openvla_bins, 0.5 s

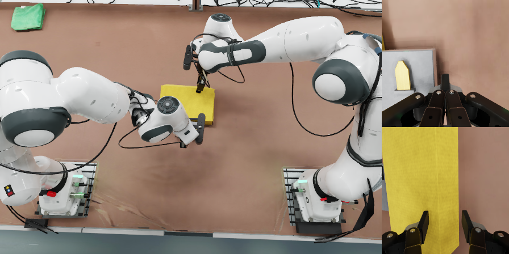R 37 -184 1132, -19 55 81, 11 -81 58, 50. L -11 55 1112, 19 36 91, -14 93 -34, 0. Camera 1094, -1 -35 -94

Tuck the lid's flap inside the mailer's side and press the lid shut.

122 128 129 128 126 127 144 128 128 128 128 128 128 0
